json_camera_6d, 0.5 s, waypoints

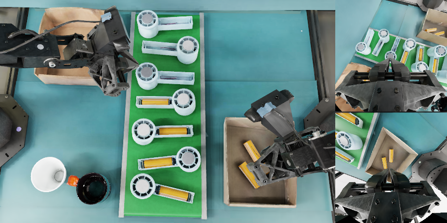R 227 101 637, -3 20 98, 87 -48 13, 0. L -81 -110 691, 64 0 77, 32 91 -27, 0. Camera 781, -1 -27 -96
{"right": {"position": [0.227, 0.101, 0.637], "rotation": [-0.495, -0.854, 0.161, 0.868, -0.480, 0.128], "gripper": 0.000}, "left": {"position": [-0.081, -0.110, 0.691], "rotation": [0.699, -0.422, -0.577, 0.323, 0.907, -0.272], "gripper": 0.000}}

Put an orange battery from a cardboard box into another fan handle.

{"right": {"position": [0.250, 0.123, 0.665], "rotation": [-0.475, -0.864, 0.166, 0.880, -0.464, 0.105], "gripper": 0.000}, "left": {"position": [-0.082, -0.106, 0.710], "rotation": [0.710, -0.422, -0.564, 0.325, 0.906, -0.270], "gripper": 0.000}}
